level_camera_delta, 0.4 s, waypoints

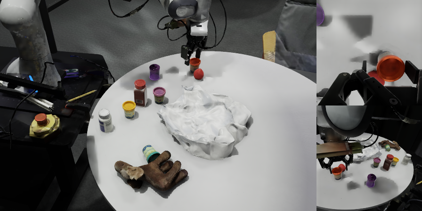R 147 846 1203, -3 100 1, 70 2 72, 70. Camera 906, 0 68 73, 100 0 0

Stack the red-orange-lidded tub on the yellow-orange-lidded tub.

R510510501499500497491
